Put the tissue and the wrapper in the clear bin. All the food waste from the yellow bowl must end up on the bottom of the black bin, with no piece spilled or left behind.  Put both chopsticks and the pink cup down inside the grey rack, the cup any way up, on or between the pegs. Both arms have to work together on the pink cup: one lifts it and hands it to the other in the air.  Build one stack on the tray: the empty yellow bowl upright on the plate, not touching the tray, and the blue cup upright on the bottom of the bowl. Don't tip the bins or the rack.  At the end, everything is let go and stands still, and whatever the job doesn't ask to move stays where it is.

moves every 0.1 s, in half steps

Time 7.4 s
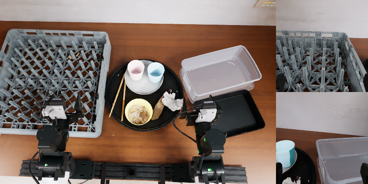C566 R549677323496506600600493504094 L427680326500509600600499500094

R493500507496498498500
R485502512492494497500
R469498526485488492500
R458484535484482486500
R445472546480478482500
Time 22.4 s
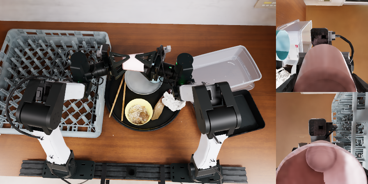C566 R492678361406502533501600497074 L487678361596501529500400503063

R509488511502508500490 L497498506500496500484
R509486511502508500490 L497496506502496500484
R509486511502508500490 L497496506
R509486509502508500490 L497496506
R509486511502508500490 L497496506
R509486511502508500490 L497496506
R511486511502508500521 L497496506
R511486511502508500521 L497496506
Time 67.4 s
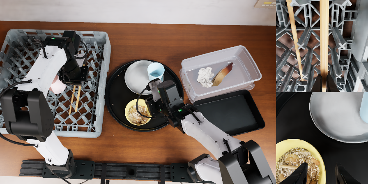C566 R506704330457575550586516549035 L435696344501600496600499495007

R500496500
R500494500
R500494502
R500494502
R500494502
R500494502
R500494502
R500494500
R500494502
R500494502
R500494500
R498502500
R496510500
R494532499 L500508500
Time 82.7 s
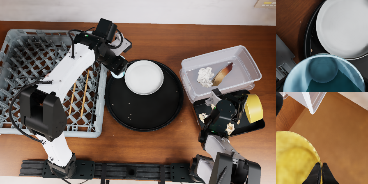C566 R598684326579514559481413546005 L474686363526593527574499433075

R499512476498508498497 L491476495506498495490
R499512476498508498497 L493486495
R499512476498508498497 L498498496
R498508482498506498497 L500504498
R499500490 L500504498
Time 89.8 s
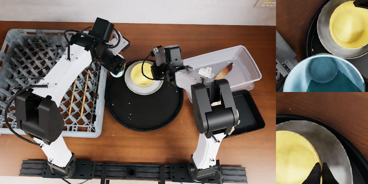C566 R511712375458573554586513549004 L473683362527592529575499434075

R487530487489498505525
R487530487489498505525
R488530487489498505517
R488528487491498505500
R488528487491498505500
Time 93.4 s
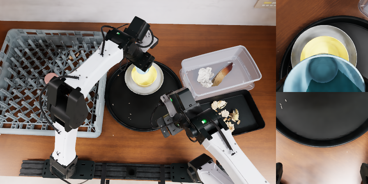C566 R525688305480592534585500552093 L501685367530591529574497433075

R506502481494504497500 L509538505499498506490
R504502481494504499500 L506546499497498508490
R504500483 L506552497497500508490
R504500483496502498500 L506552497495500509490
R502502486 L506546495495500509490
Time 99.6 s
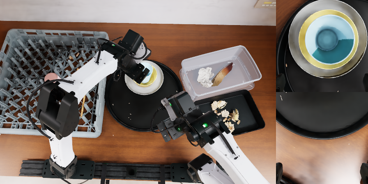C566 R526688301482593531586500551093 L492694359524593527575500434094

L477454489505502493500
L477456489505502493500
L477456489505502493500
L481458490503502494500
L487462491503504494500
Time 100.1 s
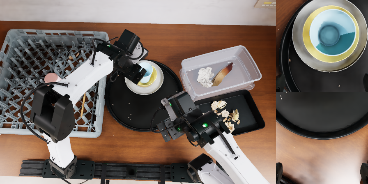C566 R526688301482593531586500551093 L490692357524593528576500435094

L491466493503504494500
L493466495503502494500
L491466495503502494500
L491466495503502494500
L491466495503502494500
L491466495503502494500
L493466495503502494500
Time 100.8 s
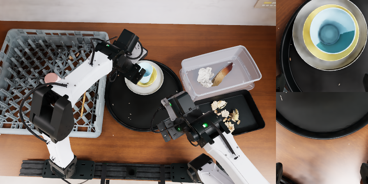C566 R526688301482593531586500551093 L489690357525593528575500434094

L496470496505502493500
L498482496
L498492496
L500494500
L500492500
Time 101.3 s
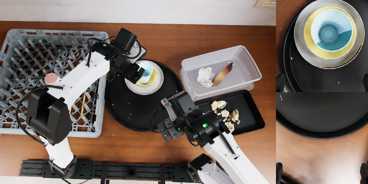C566 R526688301482593531586500551093 L489688357526592529575499434094

L500492502
L500492500
L500492500
L500492502
L500492500
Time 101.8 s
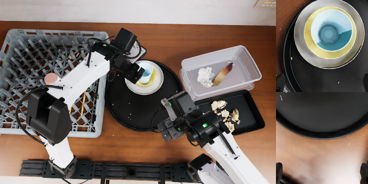C566 R526688301482593531586500551093 L489688357526592529575499434094

L500492502
L500492500
L500492502
L500492500
L500492502
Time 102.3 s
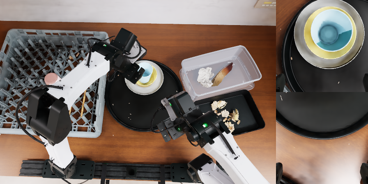C566 R526688301482593531586500551093 L489688357526592529575499434094

L500492500
L500492500
L500492502
L500492502
L500492502
L500492500
L500492500
L500492500
L500494502
L500494502
L500494502
L500494502
done
